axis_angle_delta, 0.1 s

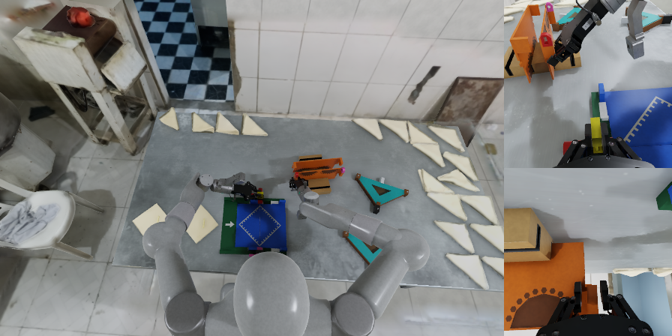R 584 -175 81, 74 7 -66, -10 100 -1, 23. L 517 9 78, -3 -93 -36, -100 3 -1, 11. Camera 14 45 1227, 49 -1 -87, -1 -100 0

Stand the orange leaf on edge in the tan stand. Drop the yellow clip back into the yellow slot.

right position: 0.0 0.0 0.0; gripper: 2.4
left position: -0.1 -0.1 -0.6; rotation: -0.93 0.34 -0.14 0.4; gripper: 0.0
